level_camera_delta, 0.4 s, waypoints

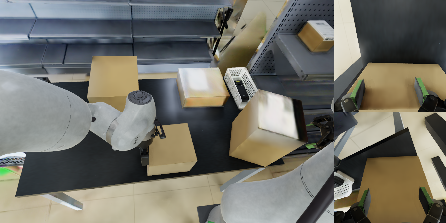R 666 679 360, -44 89 13, -28 0 -96, 88. L -18 775 297, 4 99 -12, -14 12 98, 88. Camera 862, 8 83 55, 99 -10 0

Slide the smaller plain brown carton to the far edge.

R502500500500500500500 L495503495500502503500
